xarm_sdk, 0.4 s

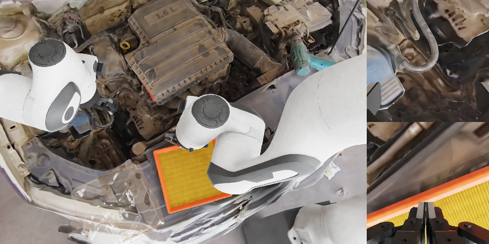R 311 -38 102, 17 13 -98, -33 -93 -18, 1. L 463 199 138, 12 -1 -99, -34 -94 -3, 85. Camera 39 16 896, 39 -8 -92, -20 -98 0
right.set_servo_cartesian([310.7, -37.7, 102.2, -169.3, -6.5, -20.6])
right.set_gripper_position(15)
left.set_servo_cartesian([463.5, 198.9, 137.5, -178.2, -6.9, -20.2])
left.set_gripper_position(849)

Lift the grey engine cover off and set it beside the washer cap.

right.set_servo_cartesian([352.2, -67.6, 109.0, -168.9, -4.4, -25.7])
right.set_gripper_position(1)
left.set_servo_cartesian([485.5, 192.1, 141.5, -177.8, -7.4, -25.7])
